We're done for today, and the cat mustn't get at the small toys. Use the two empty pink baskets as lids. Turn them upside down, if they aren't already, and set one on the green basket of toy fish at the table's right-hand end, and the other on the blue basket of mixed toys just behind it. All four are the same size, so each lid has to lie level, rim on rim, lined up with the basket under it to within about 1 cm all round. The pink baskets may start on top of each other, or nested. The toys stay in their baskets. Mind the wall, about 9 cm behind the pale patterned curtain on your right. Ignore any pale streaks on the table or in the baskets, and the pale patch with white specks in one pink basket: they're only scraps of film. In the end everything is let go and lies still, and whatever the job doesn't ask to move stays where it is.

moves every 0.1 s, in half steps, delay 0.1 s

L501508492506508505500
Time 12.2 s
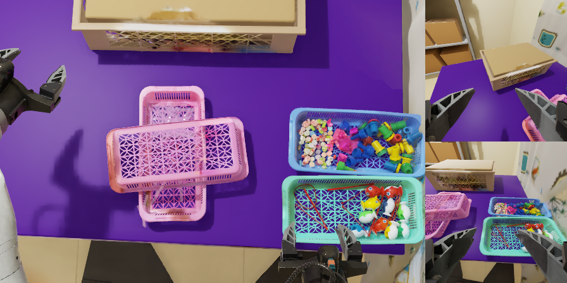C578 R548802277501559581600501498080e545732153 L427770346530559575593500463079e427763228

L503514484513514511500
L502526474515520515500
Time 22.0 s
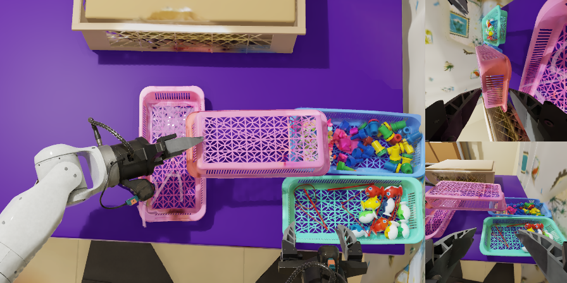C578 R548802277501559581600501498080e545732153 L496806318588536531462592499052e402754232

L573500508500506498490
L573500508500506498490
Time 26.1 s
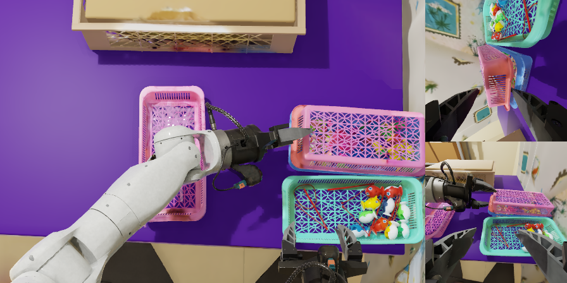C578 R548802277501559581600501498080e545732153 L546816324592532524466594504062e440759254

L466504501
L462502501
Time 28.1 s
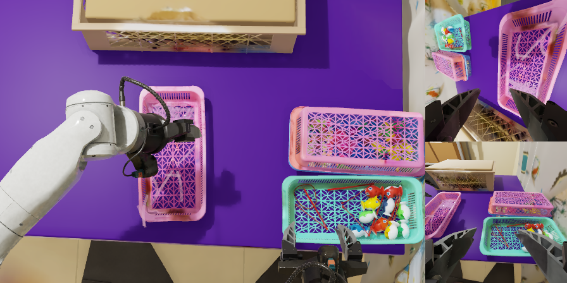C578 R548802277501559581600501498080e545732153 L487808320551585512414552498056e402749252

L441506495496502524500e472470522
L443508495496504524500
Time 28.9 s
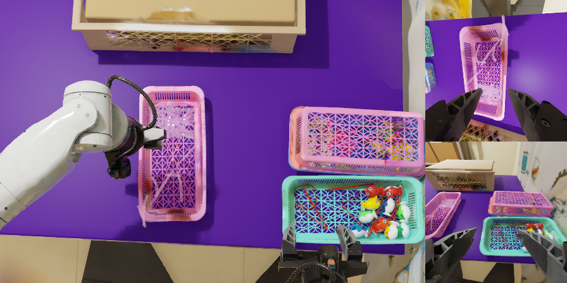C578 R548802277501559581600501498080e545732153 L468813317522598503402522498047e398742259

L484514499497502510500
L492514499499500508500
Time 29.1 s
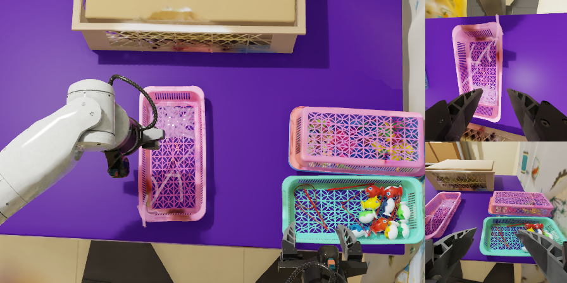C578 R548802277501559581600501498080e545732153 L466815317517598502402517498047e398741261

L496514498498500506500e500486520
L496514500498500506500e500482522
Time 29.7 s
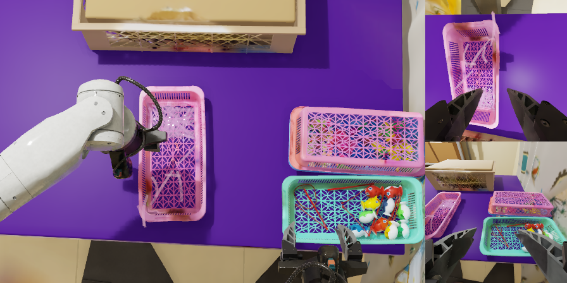C578 R548802277501559581600501498080e545732153 L465818317512599500401512499047e399740264

L496502502e497490508
Le497490508
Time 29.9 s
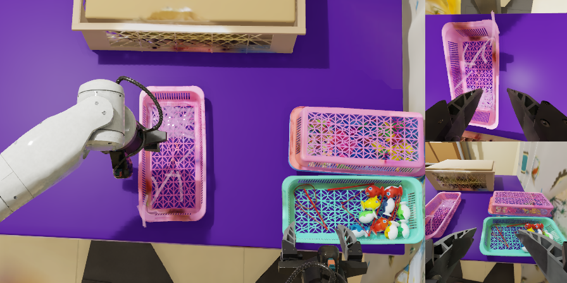C578 R548802277501559581600501498080e545732153 L465818317512599500401512499047e399739265

L496500500
L496502500
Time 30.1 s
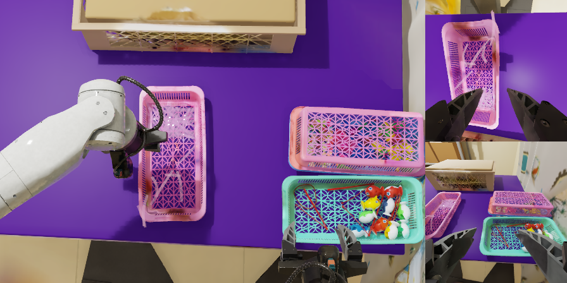C578 R548802277501559581600501498080e545732153 L465818317512599500401512499047e399739265

hold
hold
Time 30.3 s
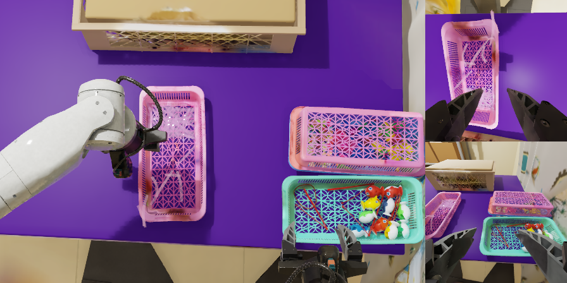C578 R548802277501559581600501498080e545732153 L465819317512599500401512499047e399739265

hold
hold
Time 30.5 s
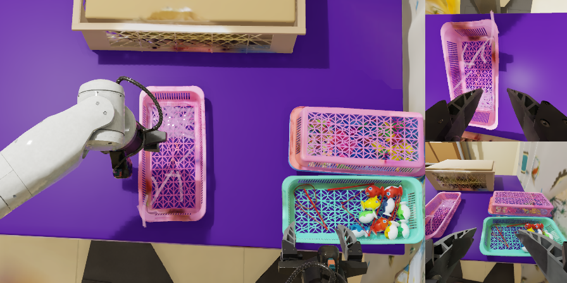C578 R548802277501559581600501498080e545732153 L465819317511599500401511499047e399739265

hold
L500526500500498502500
L500552498
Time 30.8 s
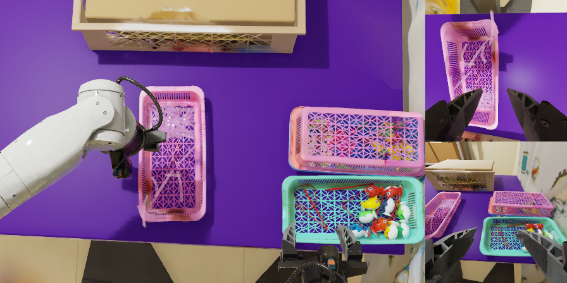C578 R548802277501559581600501498080e545732153 L465819317511599501401511499047e399739265

L503556492
L501546492
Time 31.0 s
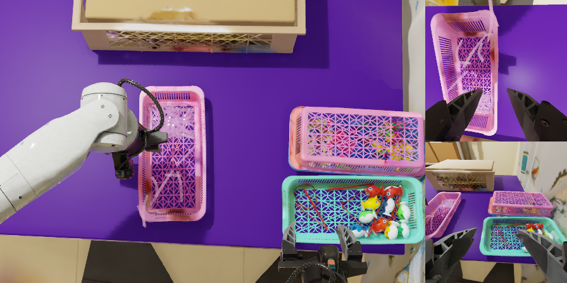C578 R548802277501559581600501498080e545732153 L465825317511599501401511498047e401740265

L504532496
L504526496
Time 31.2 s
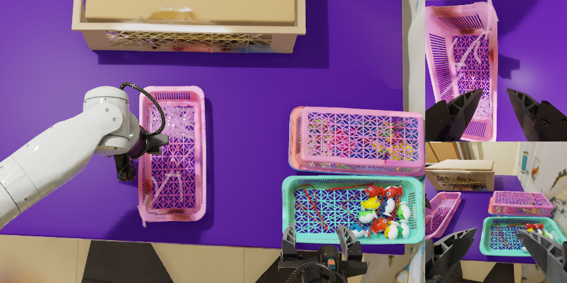C578 R548802277501559581600501498080e545732153 L465828317511599501401511498047e402741265

R497490508500494500500 L504516496
R491480517500488500500 L502512496
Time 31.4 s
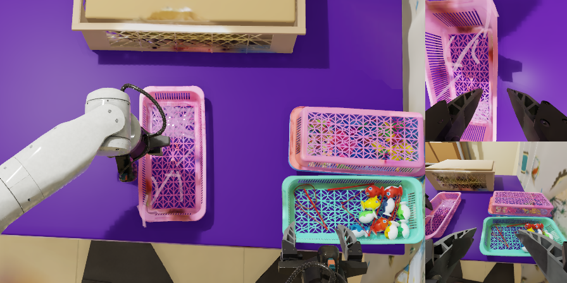C578 R548802277500560580600501499080e546732153 L465831317511599501401511498047e403742265

R490466527500482502500 L502506496498500500460
R490464529500480502500 L502504496498500500460
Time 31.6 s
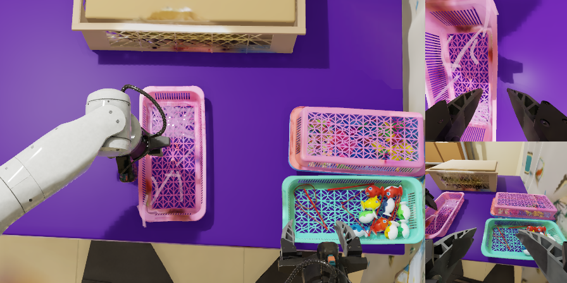C578 R547800278496560580600502504080e548732154 L465831317511599501401511498040e403742265

R491458533502478500500 L502500498498500500467
R489456535502476500500 L502500498500500500486
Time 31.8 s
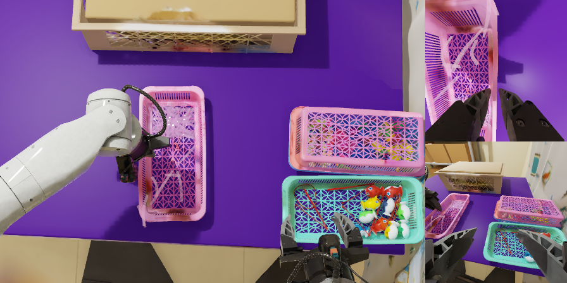C578 R545797281489560579599503512080e552733155 L465832317510599500401510498011e403742265

R489454537502476500500 L502500498500500500494
R489454537502476500500 L502500498500500500494
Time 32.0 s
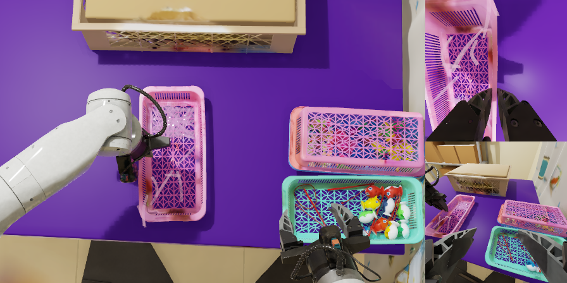C578 R544793284482560578598503520080e557734158 L465832317510599500401510498007e403742265

R487454537502476500500 L500480500500500500494
R489454537502476500500 L500458500
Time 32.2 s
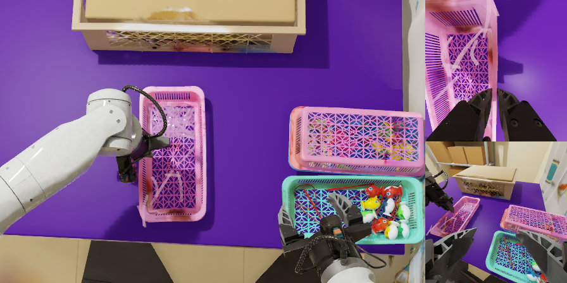C578 R542789287475560576596504528080e562736161 L465831316510599500401510498007e403742265

R489454537502476502500 L505442508508500495494
R489454539502476500500 L509436513515502493494
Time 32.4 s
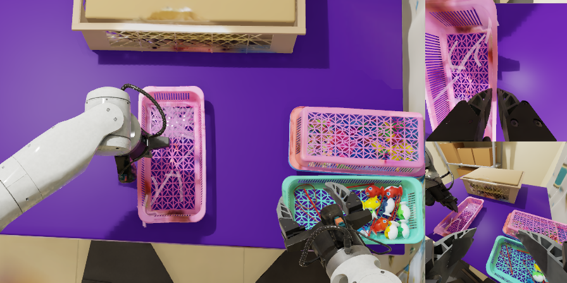C578 R540784290468560573593505537080e567737165 L465827316511599500401511498007e401741265

R491456537500476500500 L513440515523504488494
R491456537500476500500 L517446517529506486494
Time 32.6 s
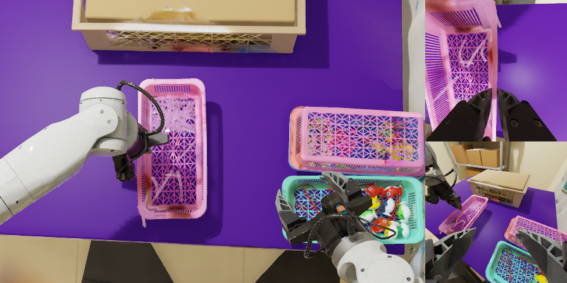C578 R539780294461560570589506545080e572739171 L466820318514599507401514499007e398739263

R493456539502476500500 L519452516533508483494
R491456539502476500500 L521452516533508483494
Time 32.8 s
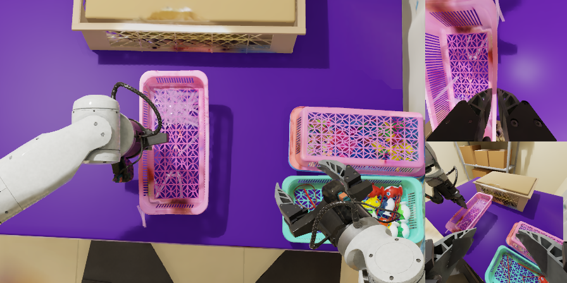C578 R537776297455560566585507552080e578739177 L468815320519597518402519503007e394738261

R491458537500476500500 L519454512533506483494
R489456537502476500500 L519452514533506483494
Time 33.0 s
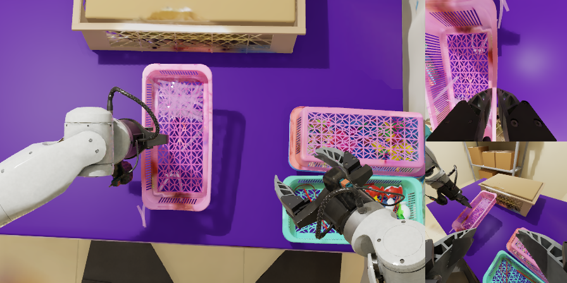C578 R536772300448559562580507560080e583739184 L470810323525592529403524509007e390736258

R489456537502476500500 L517454513533508483494
R489458535500476500500 L519452516533506483494
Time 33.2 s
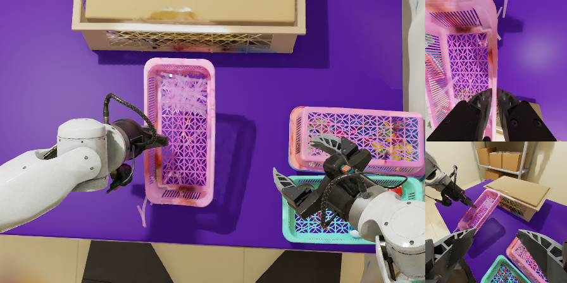C578 R534768303443559557574508567080e587738191 L472805324532586539405528514007e387734255

R491458537500478500500e544470577 L517454515533506483494
R491456539502478500500e540468577 L519454514533508483494
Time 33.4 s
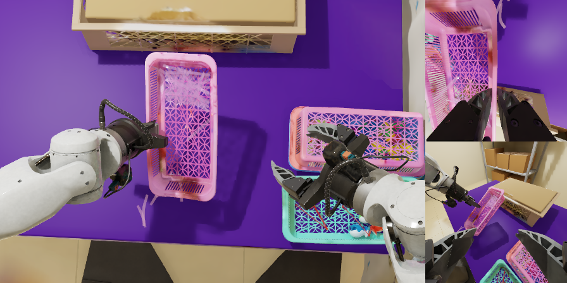C578 R533764306438559552568509573080e591737198 L474800327538579549407532520007e384732253

R491456537502476500495 L517456513533506485494
R489456537502476502495 L519456512533506483494
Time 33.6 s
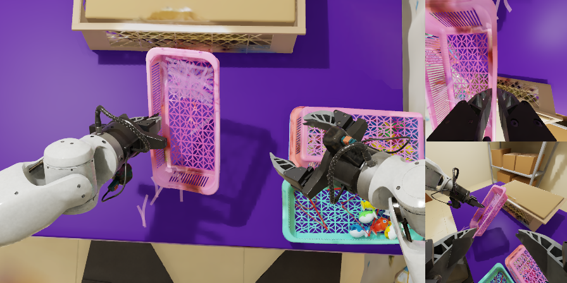C578 R531760309433559546562509578079e595734205 L476795329543570557410534526007e382730251

R489454539502476502500 L519456512533508483494
R491454539502476500500 L515456515533506485494
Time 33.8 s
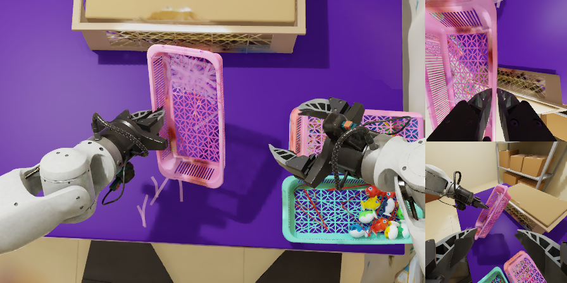C578 R530756312429558540554510583076e596732213 L478790331549559564413536533007e381730249

R489456539502478500500 L515456515531506485494
R485458537502478502500 L515458515531506483494
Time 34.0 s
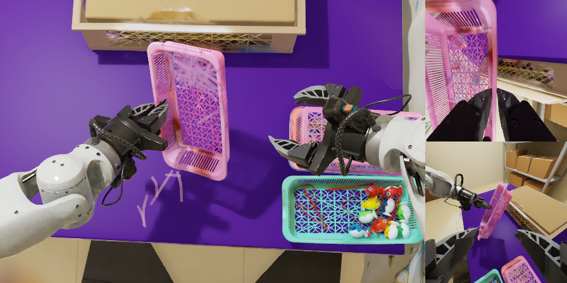C578 R529752315425558533547510588076e597730220 L480785333553548570416537540007e380729248

R481468534500478502500 L515458517533506483494
R478478530500478502500 L515460515533506483494
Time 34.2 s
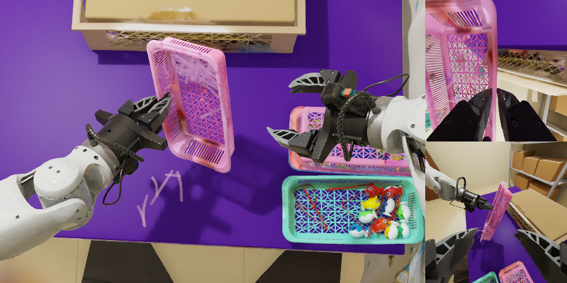C578 R527748318423557527539511591076e596729228 L482780335558536574419536546007e380730247

R474490522502480502500 L515460515531506485494
R475498516502484502500 L513466513527506488494
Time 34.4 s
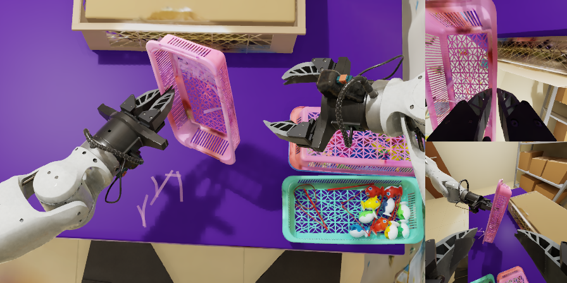C578 R525747321420557521532511594076e595729234 L483775336561523576422535552007e381731247

R479502510500488502500 L511474511519504490494
R484506505500492500500e500486520 L507480509515502493494
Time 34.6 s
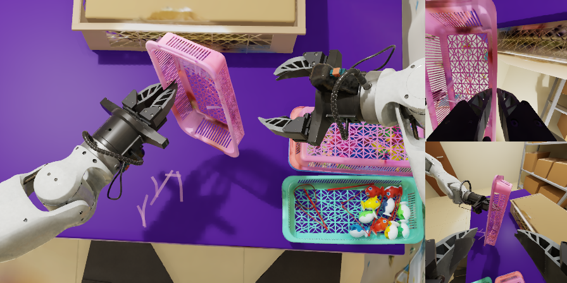C578 R522747322419556517527511596076e593728237 L485772337563514576425533557007e382733247

R486506503500494500500e505484514 L507480507515502493494
R492508503 L506484505513502493494
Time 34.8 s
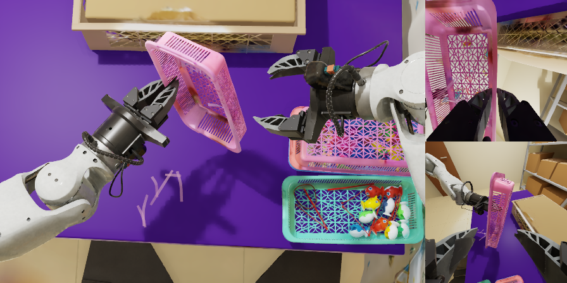C578 R521748322418556514524511596076e593727239 L485770338564508576426532559007e383734247

R494506502500496500500 L504488506510502495494
R494504502 L504488506508502495494
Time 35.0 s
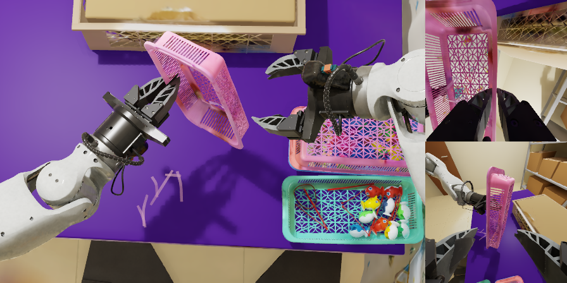C578 R520748322418556513523511597076e593727240 L486768339565503576427531561007e384735247

R494502502 L504488504506502498494
R494502500500498500500 L504488504508502497494
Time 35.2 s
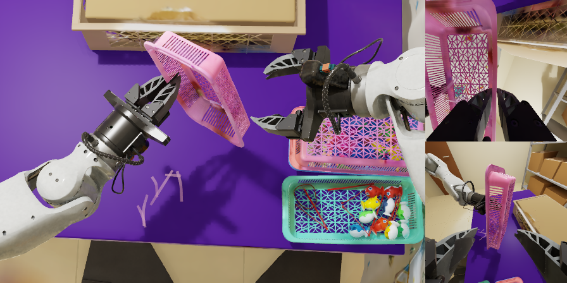C578 R519749323418556513522511597076e593727241 L486767339566501576428531562007e384735247

R494504500500496500500e505486508 L504486506510502495494
R494504500e505484508 L504488506508500495494
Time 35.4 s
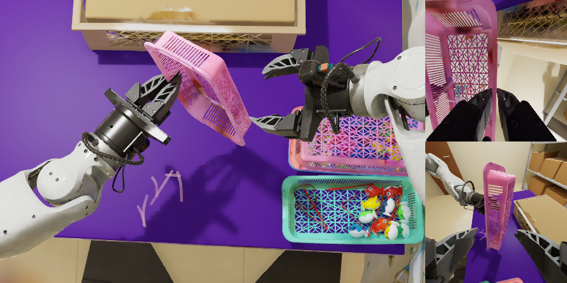C578 R519749322418556512521511597076e593726241 L487766339566498575429530564007e385736248

R500504502 L502492504
L500496502
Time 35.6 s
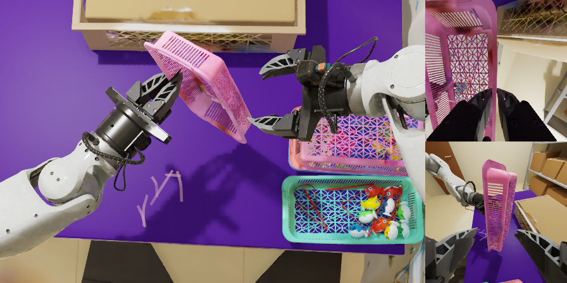C578 R518749322418556511520511597076e593725242 L487766340566496575429530564007e385736248

hold
hold
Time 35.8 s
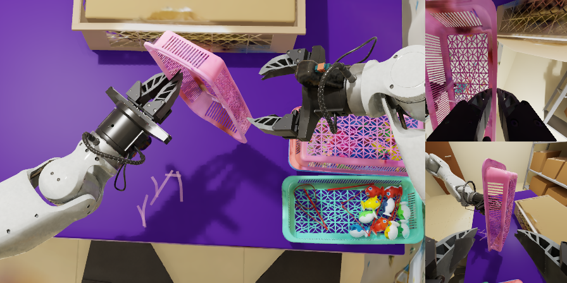C578 R518749322418556511520511597076e593725242 L487765340566495575429529564007e385736248

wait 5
R484512503500498500494
R470522506500496500494
R466524505
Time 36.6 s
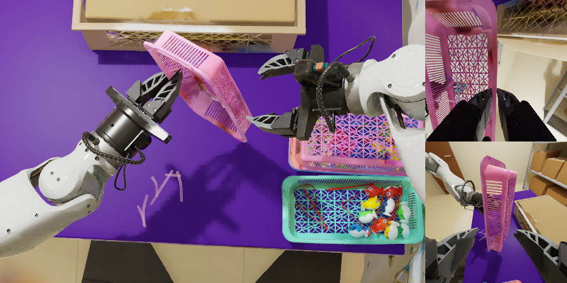C578 R517751323418556511520511597072e592726242 L487765340566495575429529564007e385736248

R480514502
R484512501
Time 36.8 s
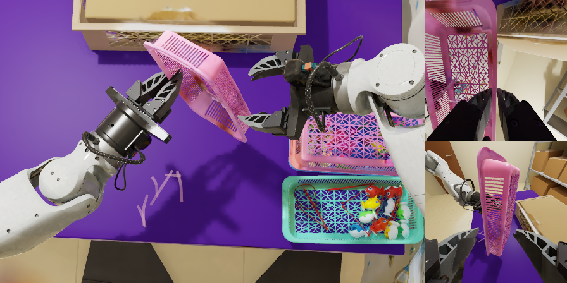C578 R514753324418556510519511598070e591727244 L487765340566495575429529564007e385736248

R482512501
R480512500
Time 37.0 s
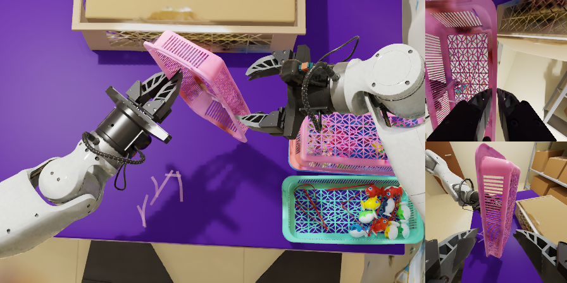C578 R513754324418556510519511598070e590727244 L487765340566495575429529564007e385736248

R486510499
R488510499
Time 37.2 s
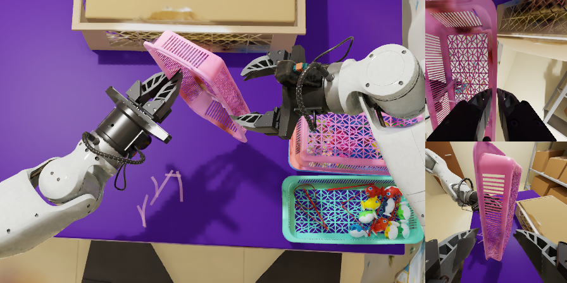C578 R511754324418556510519510598070e590728245 L487765340566495575429529564007e385736248

R488510499e500496504
R486510499e500496504
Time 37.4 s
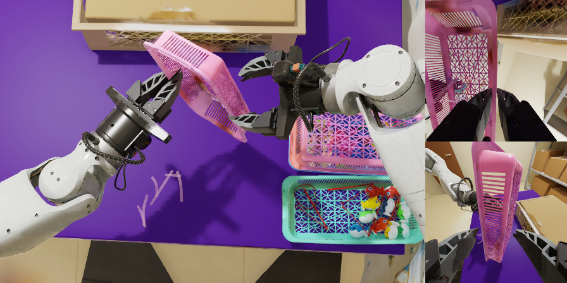C578 R510755324418556510519511598070e589728245 L487765340566495575429529564007e385736248

R492506499
R494502500
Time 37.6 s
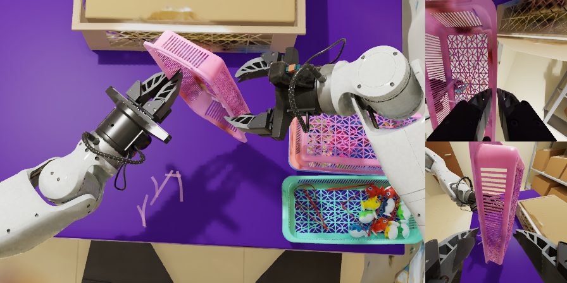C578 R509756324418556510519511598070e589728245 L487765340566495575429529564007e385736248

R492502501
R494502500500498500466
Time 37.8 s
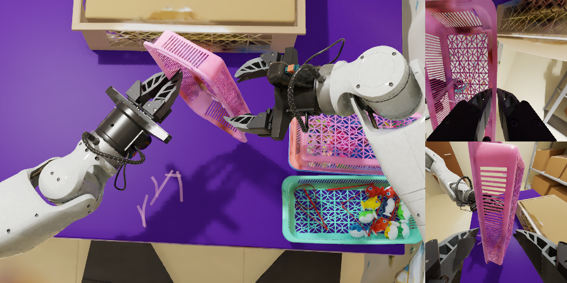C578 R509757324418556510519511598070e589728245 L487765340566495575429529564007e385736248

R496502498500498500466
R498500498502500500478
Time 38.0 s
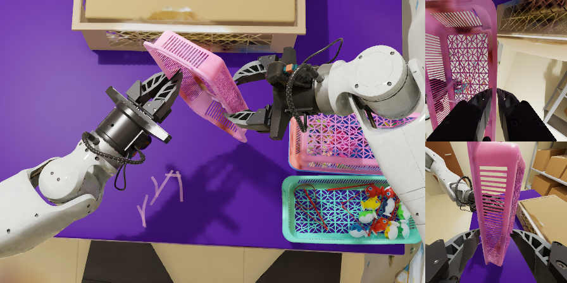C578 R508757324418556509518511598055e589728246 L487765340566495575429529564007e385736248

R498500500502500500486
R498500500500500500486
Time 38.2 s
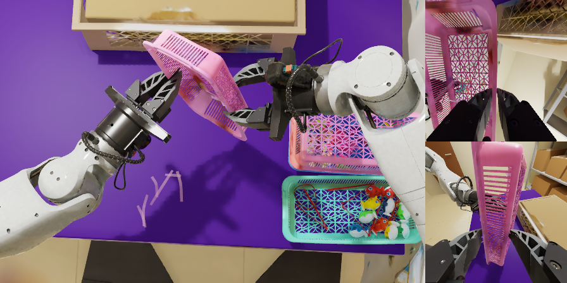C578 R508757324418556510518511598051e589728245 L487765340566495575429529564007e385736248

R498500500500500500486
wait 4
L504498496500502500540
L505496494500504500540
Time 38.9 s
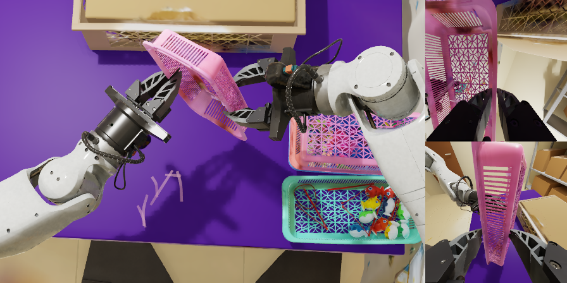C578 R508757324418556510519510598051e589728245 L487765340566495575429529564011e385736248

L502498498500502500531
L494504504500498502512
